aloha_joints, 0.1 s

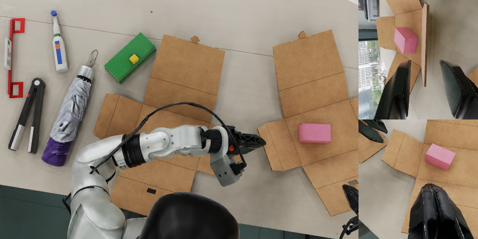R joints 16 -61 -43 -16 36 34 71, 218 -264 128, 57 58 -59, 71 -70 0, 0. L joints -42 32 -47 -15 40 -4 -39, 259 -84 57, 29 -83 -47, -30 39 -87, 31. Camera 77 26 922, 21 7 -98, 33 -95 0
[-0.740, 0.551, -0.829, -0.257, 0.696, -0.072, -0.672, 0.38, 0.285, -1.064, -0.758, -0.274, 0.620, 0.591, 1.239, 0.00]

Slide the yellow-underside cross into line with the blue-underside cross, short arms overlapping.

[-0.775, 0.475, -0.867, -0.139, 0.725, -0.090, -0.629, 0.37, 0.285, -1.064, -0.758, -0.274, 0.620, 0.591, 1.239, 0.00]
